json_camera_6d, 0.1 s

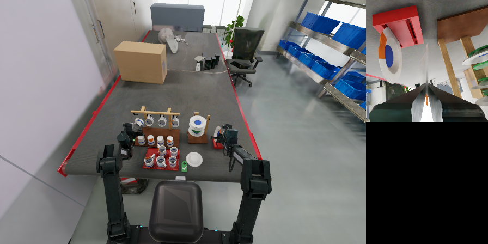R 253 100 993, -9 -20 98, -97 -22 -14, 4. L -319 26 1023, 19 -70 69, -98 -11 16, 56. Camera 930, 3 -69 -72
{"right": {"position": [0.253, 0.100, 0.993], "rotation": [-0.240, 0.956, 0.170, -0.966, -0.219, -0.135], "gripper": 0.004}, "left": {"position": [-0.319, 0.026, 1.023], "rotation": [0.037, 0.708, 0.705, -0.981, -0.110, 0.162], "gripper": 0.056}}

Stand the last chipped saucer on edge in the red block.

{"right": {"position": [0.258, 0.096, 0.997], "rotation": [-0.104, 0.983, 0.150, -0.993, -0.096, -0.062], "gripper": 0.000}, "left": {"position": [-0.314, 0.005, 1.037], "rotation": [0.011, 0.670, 0.742, -0.973, -0.163, 0.161], "gripper": 0.040}}
